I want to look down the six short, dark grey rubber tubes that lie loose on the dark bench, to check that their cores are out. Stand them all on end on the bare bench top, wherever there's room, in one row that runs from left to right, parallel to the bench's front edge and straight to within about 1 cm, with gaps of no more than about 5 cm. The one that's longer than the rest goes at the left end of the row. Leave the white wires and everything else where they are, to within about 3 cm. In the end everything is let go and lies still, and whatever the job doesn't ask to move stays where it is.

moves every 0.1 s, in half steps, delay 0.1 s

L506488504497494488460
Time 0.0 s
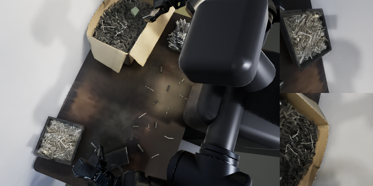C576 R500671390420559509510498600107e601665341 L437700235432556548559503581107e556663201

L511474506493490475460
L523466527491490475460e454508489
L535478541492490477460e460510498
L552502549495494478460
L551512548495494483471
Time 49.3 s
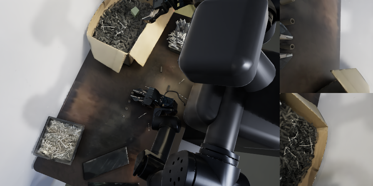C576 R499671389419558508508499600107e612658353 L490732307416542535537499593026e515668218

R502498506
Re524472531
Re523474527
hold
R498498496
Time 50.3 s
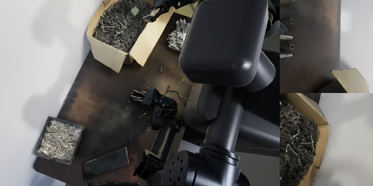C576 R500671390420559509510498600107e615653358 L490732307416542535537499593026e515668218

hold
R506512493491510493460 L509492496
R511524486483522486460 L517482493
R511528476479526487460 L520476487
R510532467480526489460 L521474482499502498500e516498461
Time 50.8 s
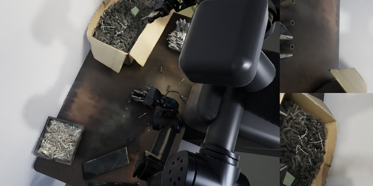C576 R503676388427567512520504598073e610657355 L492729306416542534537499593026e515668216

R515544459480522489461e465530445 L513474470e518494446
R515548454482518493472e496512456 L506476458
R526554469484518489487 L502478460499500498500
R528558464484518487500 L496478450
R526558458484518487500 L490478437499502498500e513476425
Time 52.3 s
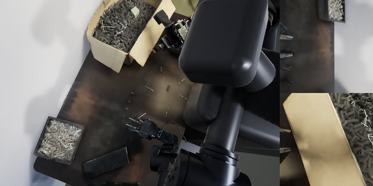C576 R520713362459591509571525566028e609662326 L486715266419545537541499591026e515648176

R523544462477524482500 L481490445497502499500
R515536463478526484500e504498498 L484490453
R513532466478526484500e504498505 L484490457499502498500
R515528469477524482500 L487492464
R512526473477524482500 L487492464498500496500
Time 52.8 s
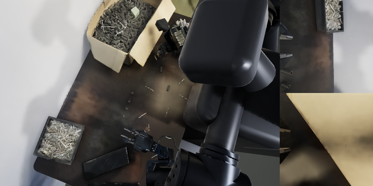C576 R526722354475597499588523542028e609662325 L481712254420546538543500590026e512637168

R502520475478524485500e493504505 L490492472
R502516475478524485500e498502512 L491490474497502499500e504474483
R503510486487512490500 L495494485e506484489
R502508488487514490500 L495496485
R501508487484518487500e501502517 L495496489
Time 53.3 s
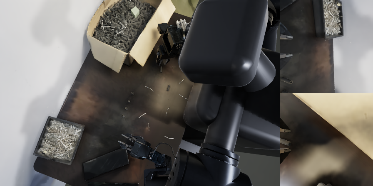C576 R529727350487598486596516521028e608662326 L479710248421548538544500590026e511631164

R497506488488516492500e509498526 L495496489
R502506490490510491500 L496496491499502498500
R503506488487514490500 L496494491
R500506489487516490500e512496543 L496494491
R499502492491508495500e518492551 L498496496
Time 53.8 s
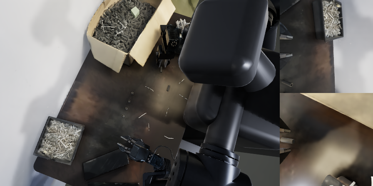C576 R529728347492597475600509504028e608663330 L478709246422549539545501589026e511628163

R506504493492506491500 L498494496499500498500
R504506489485514487500 L498492496
R500506491486514489500 L497492497
R498502496494506496500 L497496499
hold
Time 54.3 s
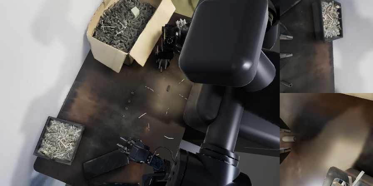C576 R530729346497594466600500493028e611661340 L478707245422549539545501589026e510626162

R497498497
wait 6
R499504498
R499508498
R499510498e506492534
R498510501e507488547
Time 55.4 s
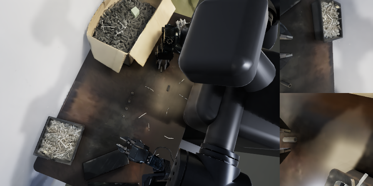C576 R530730345497594466600501492028e611661340 L477707245422549539545501589026e510626162

R503510501
R502510499
R499510498e503490536
R499510498e502486545
R502508499
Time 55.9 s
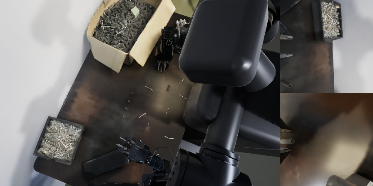C576 R529732345496594465600501491028e612659348 L477707245422549539545501589026e510626162

R499506498
R498506501
R501506502e501488537
R501506502e499486544
R504506505
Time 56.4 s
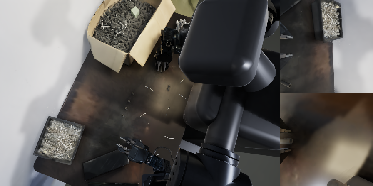C576 R529734344496594465600501492028e612657354 L477707245422549539545501589026e510626162

R498504501
R498506501
R498506501e495490528
R500500500
R500500500500500500500
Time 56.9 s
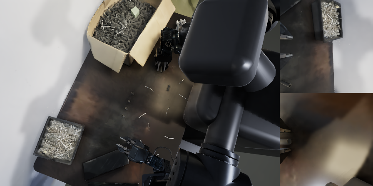C576 R529735344496594465600501492028e612655359 L477707245422549539545501589026e510626162

hold
hold
R500500500500500500473
R500500500500500500473e500500500
R499500503500500500483
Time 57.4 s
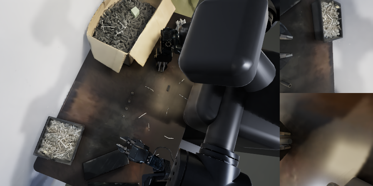C576 R529734344496594465600501492013e612655360 L477707245422549539545501589026e510626162

R501500502500500500493
R501500502500500500493
R501500502500500500493
R490478491512492508493
R479456481523484514493
R466454452522482515493
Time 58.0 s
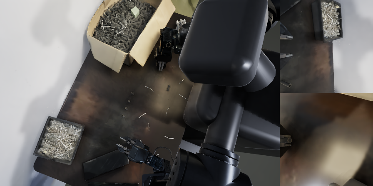C576 R527732344494596471600505495008e612655360 L477707245422549539545501589026e510626162

R459468441516486513493
R450474435514486511493e468522492
R463480455508490508493e472514506
R459486457511488510493
R452492455522484515493
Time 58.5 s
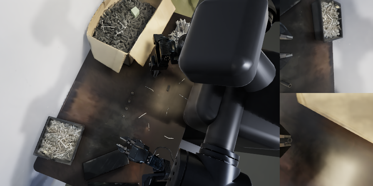C576 R518726334488598485599514508008e608658357 L477707245422549539545501589026e510626162

R461494449514486511493
R464498457516486511493
R460500463524484516493
R462500458523480518493
R468502462522478516493
